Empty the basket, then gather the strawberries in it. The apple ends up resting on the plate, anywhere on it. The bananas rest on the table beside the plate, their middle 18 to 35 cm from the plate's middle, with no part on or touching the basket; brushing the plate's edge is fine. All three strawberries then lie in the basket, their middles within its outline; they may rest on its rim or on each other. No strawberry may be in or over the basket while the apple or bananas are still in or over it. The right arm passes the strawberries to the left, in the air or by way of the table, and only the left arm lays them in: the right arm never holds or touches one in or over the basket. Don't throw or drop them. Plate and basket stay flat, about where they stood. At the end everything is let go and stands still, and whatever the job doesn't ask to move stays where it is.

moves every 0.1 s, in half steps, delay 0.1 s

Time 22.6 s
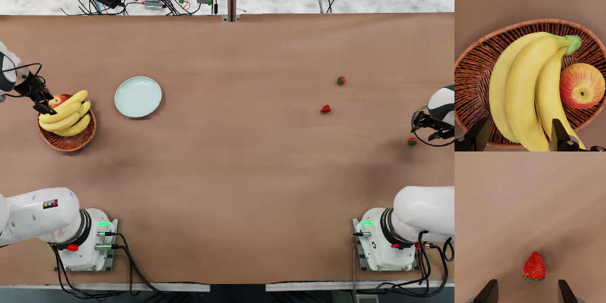C569 R680739356500600499585499448061e642590284 L335721377500600499461501592064e367589283

R504522496 L499516499501492499500
R504522496 L499518499501492499500
R504518496 L499514499501492499500
R503512497 L497510500501494499500
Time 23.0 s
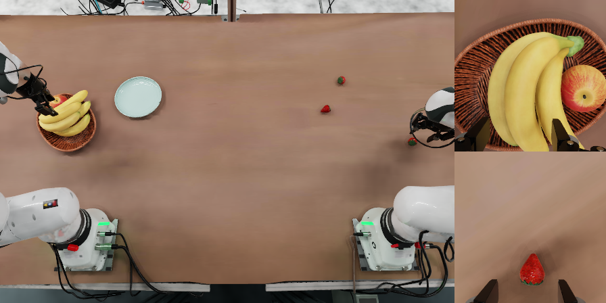C569 R681742355501600498585499447061e642590286 L334723376499600499460501592064e366589284

R503506500 L499506499501494499500
L500502500503494500500
L499500501504494499500
L500502500503494500500
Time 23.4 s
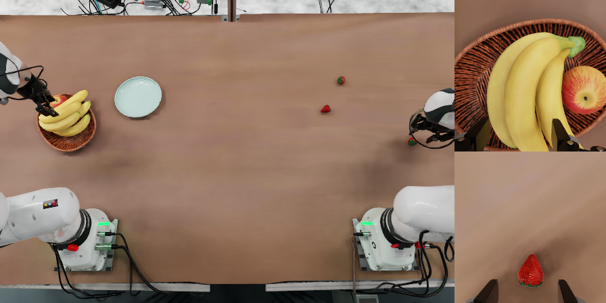C569 R681743355501600498585499447061e643591288 L334724377499600499459501591064e366589285

hold
hold
hold
hold
